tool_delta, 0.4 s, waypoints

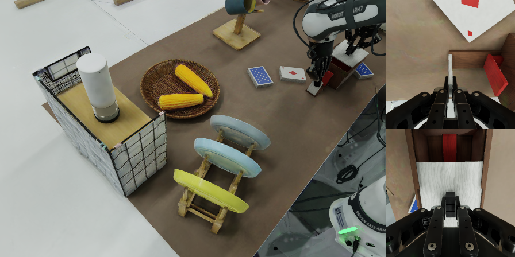R 659 627 840, 1 100 0, -67 1 74, 17. L 506 671 693, 28 91 -29, 74 -1 68, 7. Camera 732, 6 82 57, 100 -7 0

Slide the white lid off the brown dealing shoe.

R498500500500500500483 L500500500500500500493
